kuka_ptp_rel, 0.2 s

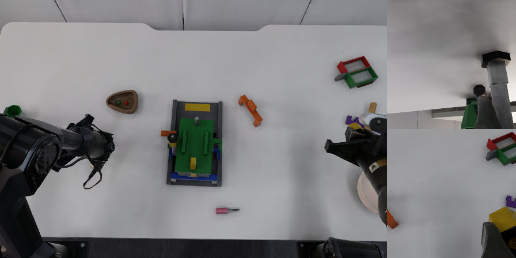R joints -8 41 -23 -6 22 6, 241 -350 240, 77 -12 -63, -17 -99 -2, 25. L joints -24 116 -38 77 49 23, 301 353 54, 32 65 -69, -89 45 1, 36. Camera -1 1 858, 38 0 -92, -1 -100 0

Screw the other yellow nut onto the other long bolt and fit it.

R: GRIP(0.0)
L: PTP_REL {A1 1.49, A2 1.26, A3 -0.21, A4 2.38, A5 -0.64, A6 -1.38}
L: GRIP(35.3)
